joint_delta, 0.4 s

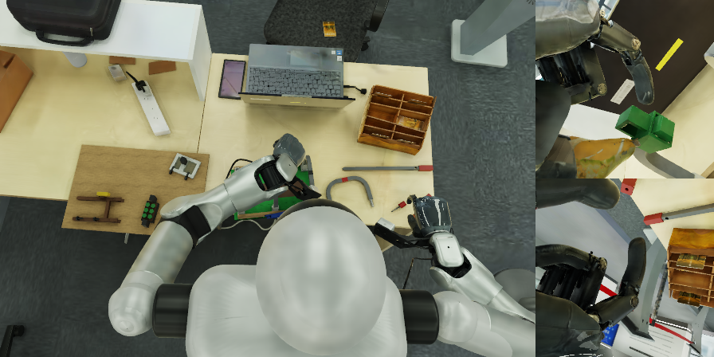R joints 17 -60 15 -128 46 -5 35, 291 -341 189, 42 5 -91, 90 12 42, 29, tips 27 109 126, 18 143 135, 2 107 74, -19 110 78, -39 109 74. L joints -58 -4 -65 -74 -59 -53 25, 435 7 165, 22 41 -89, -88 48 0, 34, tips 55 -110 116, 59 -150 129, 28 -105 67, 7 -114 72, -12 -119 68. Camera -21 46 1323, 33 1 -94, 3 -100 0

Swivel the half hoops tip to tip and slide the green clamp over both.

R500500500500500500500505t500500500i500499500 L522500518511449509465498t500500500i500500500
